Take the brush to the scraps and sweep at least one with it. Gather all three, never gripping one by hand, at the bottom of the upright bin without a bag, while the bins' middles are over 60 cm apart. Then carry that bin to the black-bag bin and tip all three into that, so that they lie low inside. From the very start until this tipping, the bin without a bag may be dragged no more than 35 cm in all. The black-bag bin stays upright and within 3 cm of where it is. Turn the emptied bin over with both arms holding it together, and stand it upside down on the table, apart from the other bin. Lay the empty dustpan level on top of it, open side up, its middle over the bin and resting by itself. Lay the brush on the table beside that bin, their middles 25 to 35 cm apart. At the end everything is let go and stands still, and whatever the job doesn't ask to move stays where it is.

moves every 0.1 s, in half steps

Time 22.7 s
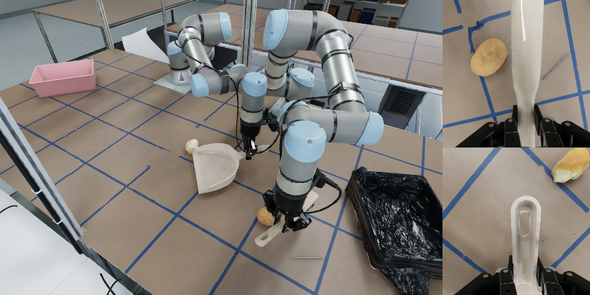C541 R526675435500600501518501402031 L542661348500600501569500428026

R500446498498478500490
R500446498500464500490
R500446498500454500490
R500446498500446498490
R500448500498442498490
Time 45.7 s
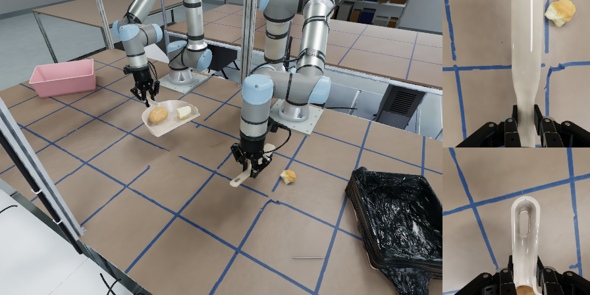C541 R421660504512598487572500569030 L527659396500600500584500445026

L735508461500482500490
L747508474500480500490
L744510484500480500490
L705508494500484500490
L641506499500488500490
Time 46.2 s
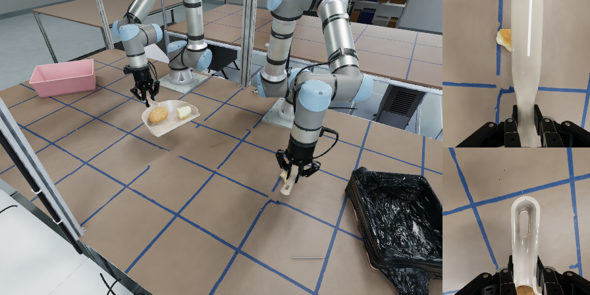C541 R421660504512598487572500569030 L561660392500600500588500453026

L585502503500492500490
L542502502
L520500502
L508500501
L504500500
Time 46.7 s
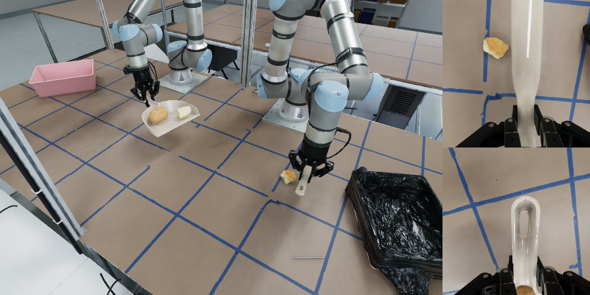C541 R421660504512598487572500569030 L569660392500600501590500456026

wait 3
R505498491
R517494470502496502490
R540486437504492502490
R572480400506486503490
R610476364507480505490
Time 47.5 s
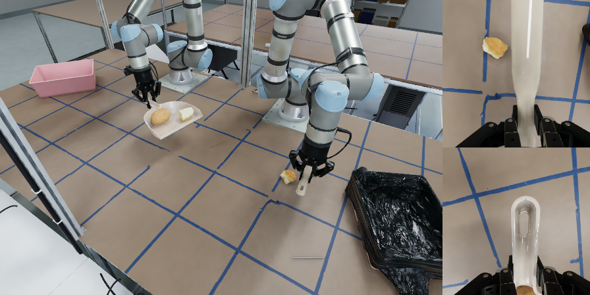C541 R425658497512599489570500571030 L569660392500600500590500456026

R651476333509476505490
R698480314509472507490
R666488354507478505490
R700494354507476507490
R733502361507476509490
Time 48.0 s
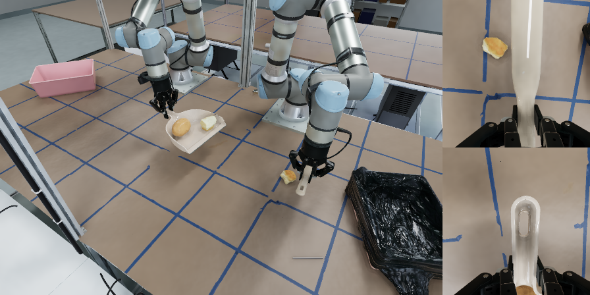C541 R449655473510599494561499579030 L569660392500600500590500456026

R692504393505480508490
R726510398505478508490
R748516411505478508490
R700514435503482508490
R717520445503482508490
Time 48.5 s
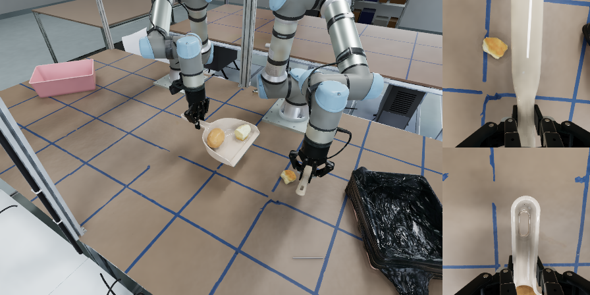C541 R482657458507600497552499585030 L569660392500600500590500456026

R713522459503482508490
R702524471503484506490
R667520482501486506490
R616516490500490504490
R570510497500494502490
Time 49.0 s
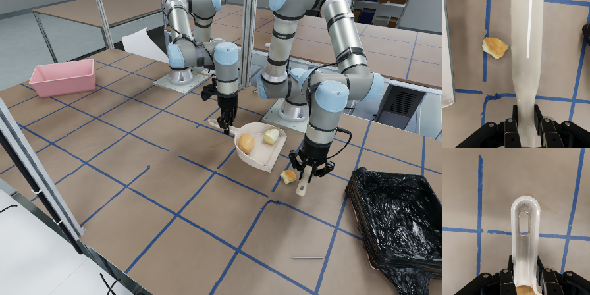C541 R509659453504600498545500589030 L569660392500600500590500456026

R536506498
R518504500
R508502501
R504502502
hold
